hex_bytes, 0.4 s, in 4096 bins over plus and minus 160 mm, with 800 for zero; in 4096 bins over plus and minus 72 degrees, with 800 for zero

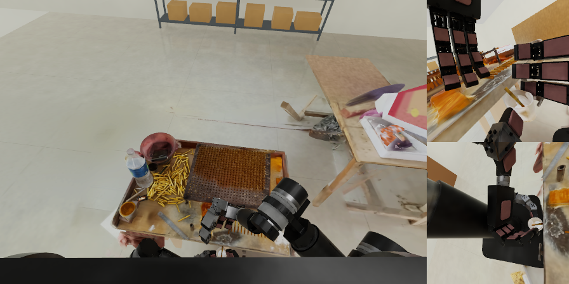R -2 750 186, -90 43 8, 43 90 -8, 117, tips -37 84 168, 68 210 227, 66 239 202, 66 254 167. L 41 921 173, 25 93 28, -97 25 4, 33, tips -21 -98 159, -27 -145 160, -40 -148 123, -38 -167 96. Base. Camera 893, 0 77 64, 100 -1 0

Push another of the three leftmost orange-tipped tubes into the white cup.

7117EE82580C8008250008008008008008008008008008008027F27F4800800800800800800BE7800800800800800800800800800800800800800800800
